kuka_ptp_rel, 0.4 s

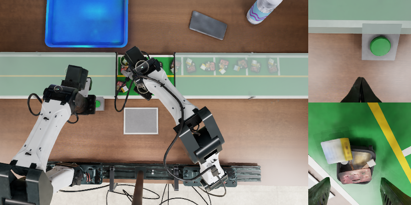R joints 35 123 92 -60 0 -22, 331 -14 53, -1 -2 -100, 84 -55 0, 52. L joints -8 88 56 -59 -1 -10, 246 213 91, -2 0 -100, 1 -100 0, 0. Camera 157 -17 998, 12 -2 -99, 2 -100 2

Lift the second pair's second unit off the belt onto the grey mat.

R: PTP_REL {A1 -5.69, A2 3.01, A3 12.53, A4 -11.02, A5 -0.09, A6 -5.66}
R: GRIP(59.6)
